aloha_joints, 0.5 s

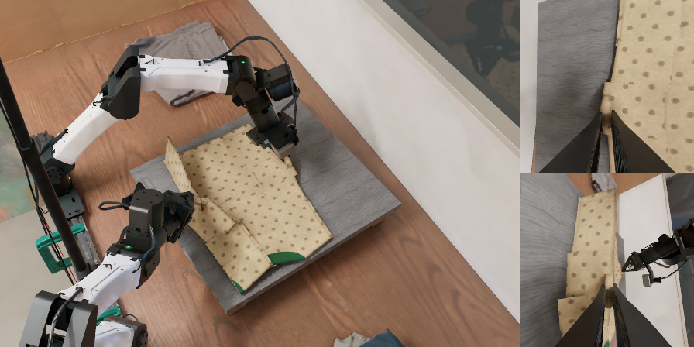R joints 47 58 20 15 7 -71, 241 -24 166, 72 57 -39, 46 2 89, 11. L joints -19 136 125 -57 21 66, 500 19 119, 22 -44 -87, -98 -7 -21, 12. Camera 26 -756 1221, 29 54 -79, 88 -47 0
[-0.333, 2.374, 2.188, -1.002, 0.369, 1.157, 0.13, 0.829, 1.009, 0.356, 0.255, 0.119, -1.236, 0.12]

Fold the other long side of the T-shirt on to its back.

[-0.323, 2.453, 2.278, -1.066, 0.433, 1.134, 0.00, 0.841, 1.015, 0.334, 0.277, 0.145, -1.268, 0.00]
